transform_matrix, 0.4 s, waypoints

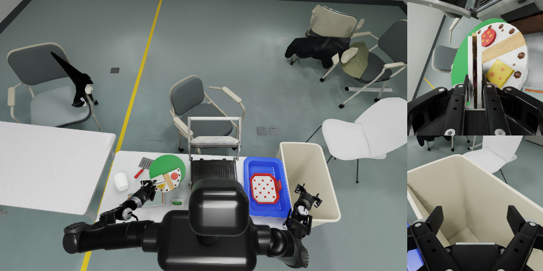R 374 -610 151, 72 -54 -44, -60 -80 -1, 87. L 322 303 200, 81 -34 -48, -58 -33 -74, 18. Camera -135 25 1423, 55 2 -84, 7 -100 2
right matrix: 0.345 -0.605 0.718 0.374 -0.270 -0.796 -0.541 -0.610 0.899 -0.007 -0.438 0.151; gripper: 0.087
left matrix: -0.098 -0.580 0.809 0.322 -0.877 -0.334 -0.345 0.303 0.470 -0.743 -0.476 0.200; gripper: 0.018

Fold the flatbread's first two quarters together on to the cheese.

right matrix: 0.345 -0.605 0.718 0.374 -0.271 -0.796 -0.541 -0.610 0.899 -0.007 -0.438 0.151
left matrix: -0.171 -0.437 0.883 0.313 -0.918 -0.255 -0.303 0.299 0.358 -0.863 -0.358 0.190; gripper: 0.000
